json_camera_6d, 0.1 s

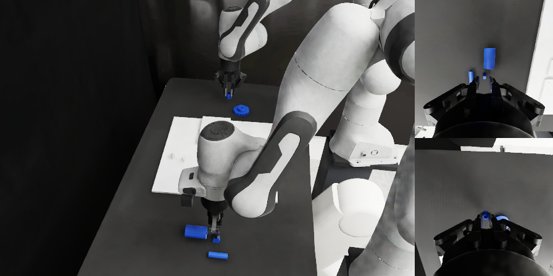R 85 -184 1496, 0 78 63, 99 7 -9, 15. L 22 234 990, 0 76 65, 11 -64 76, 26. Camera 880, 0 -77 -64
{"right": {"position": [0.085, -0.184, 1.496], "rotation": [0.111, -0.627, 0.771, 0.994, 0.071, -0.086], "gripper": 0.015}, "left": {"position": [0.022, 0.234, 0.990], "rotation": [-0.994, -0.069, 0.084, 0.109, -0.642, 0.759], "gripper": 0.026}}

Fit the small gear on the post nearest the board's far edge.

{"right": {"position": [0.067, -0.194, 1.446], "rotation": [0.113, -0.634, 0.765, 0.994, 0.075, -0.085], "gripper": 0.000}, "left": {"position": [0.021, 0.234, 0.990], "rotation": [-0.994, -0.069, 0.085, 0.110, -0.641, 0.759], "gripper": 0.026}}
